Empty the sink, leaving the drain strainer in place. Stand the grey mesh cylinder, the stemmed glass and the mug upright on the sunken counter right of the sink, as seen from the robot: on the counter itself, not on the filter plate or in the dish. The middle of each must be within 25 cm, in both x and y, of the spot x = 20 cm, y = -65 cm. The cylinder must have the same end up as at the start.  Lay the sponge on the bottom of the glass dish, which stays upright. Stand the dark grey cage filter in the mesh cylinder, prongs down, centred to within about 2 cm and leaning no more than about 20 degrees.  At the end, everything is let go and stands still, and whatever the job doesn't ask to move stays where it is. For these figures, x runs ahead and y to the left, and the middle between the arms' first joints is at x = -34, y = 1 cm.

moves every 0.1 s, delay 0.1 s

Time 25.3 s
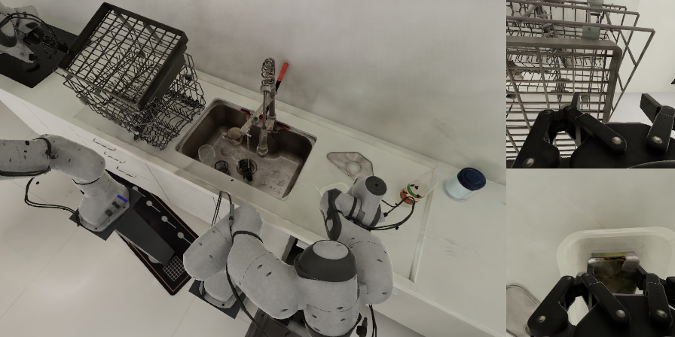C560 R594782364498599516403502475059e541658269 L308685495521587545411498546089e317626348

hold
hold
hold
hold
R499499499500499500514
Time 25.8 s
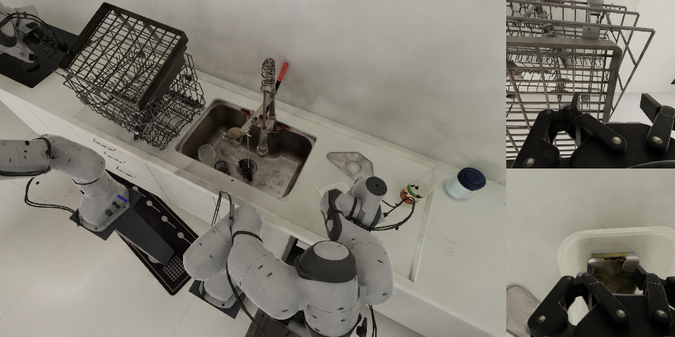C560 R595782364498599516403502475059e541658268 L308685495521587545411498546089e317626348

R499499499500499500512
R499499499500499500512
R499499499500499500506
R500484499
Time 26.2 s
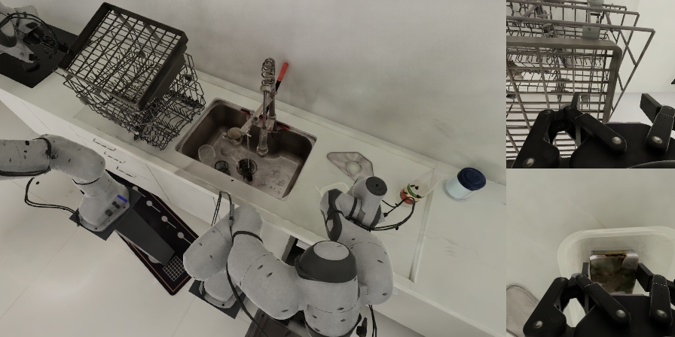C560 R595782364498599516403502475071e541658268 L308685495521587545411498546089e317626348

R500468499
R499453498
R496445494
R489436492e463457500
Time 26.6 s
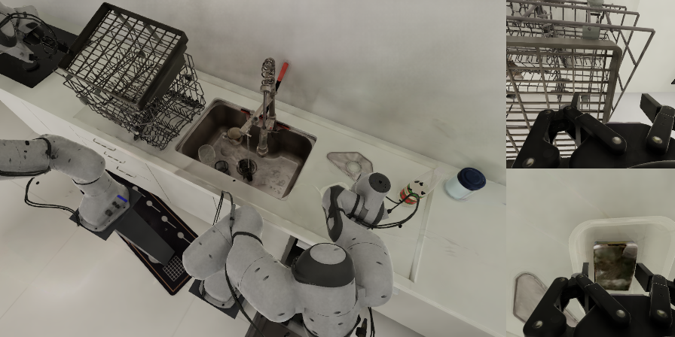C560 R597774366499598519403504475071e538656267 L308685495521587545411498546089e317626348

R483431492497500501500e458452503
R467432497495500501464
R454436501494499501464
R440447506494499502467
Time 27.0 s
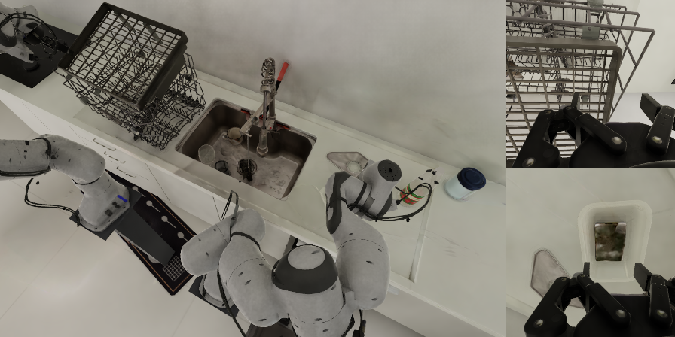C560 R594753368500598521403505476064e529648264 L308685495521587545411498546089e317626348

R434457509494499502476
R436472508495500502485
R440482507496501503495
R445490505497501503500e474484500
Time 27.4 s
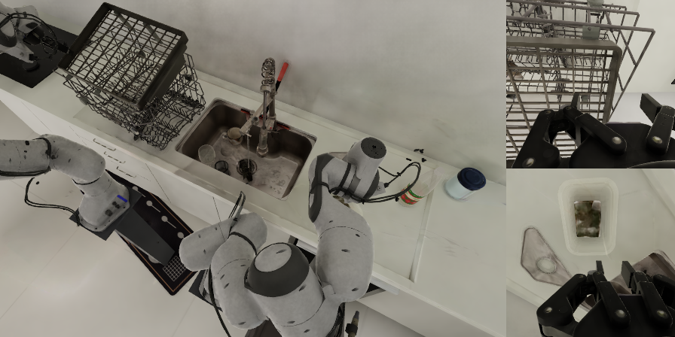C560 R578739374500598519404505473035e519640264 L308685495521587545411498546089e317626348

R447494505497501504500e478488499
R448497505497501504500
R449498506497501503500
R448500506498501503500
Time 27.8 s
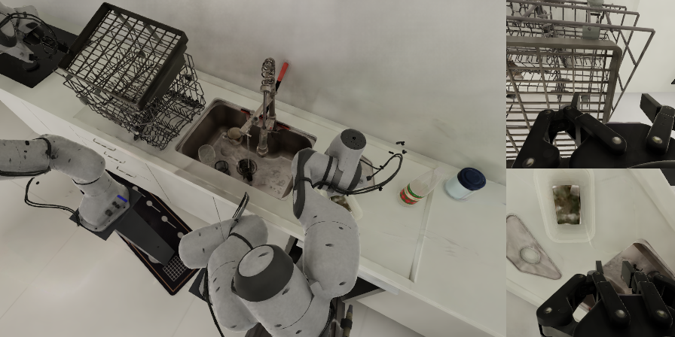C560 R564736378499598518404504472035e515638263 L308685495521587545411498546089e317626348

R448501507498501503500
R448502507499501504500
R448503509499501504500
R448503510500501504500
